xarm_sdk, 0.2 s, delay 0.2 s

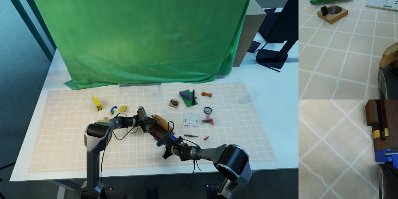R 250 -61 15, 44 24 -87, 69 -71 15, 0. L 410 22 24, 28 -84 -47, -96 -29 -5, 0. Camera -112 33 1027, 56 0 -83, -2 -100 -2
right.set_servo_cartesian([249.8, -61.4, 14.7, 170.0, -28.1, 49.1])
right.set_gripper_position(0)
left.set_servo_cartesian([410.4, 22.4, 23.8, -173.5, -61.7, -78.8])
left.set_gripper_position(0)

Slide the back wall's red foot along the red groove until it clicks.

right.set_servo_cartesian([249.7, -61.4, 14.7, 169.9, -28.1, 49.2])
left.set_servo_cartesian([405.4, 15.5, 25.1, -173.6, -62.2, -78.7])
